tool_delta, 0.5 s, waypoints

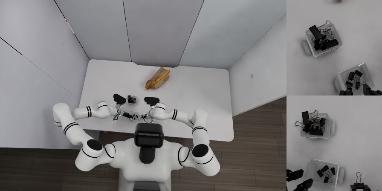R 12 1206 230, -23 97 4, 97 23 -2, 18. L -108 1200 251, 36 93 9, 82 -27 -51, 27. Camera 1276, 0 95 32, 100 0 0

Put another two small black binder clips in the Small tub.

R500447513501500499482 L486470475500500499501
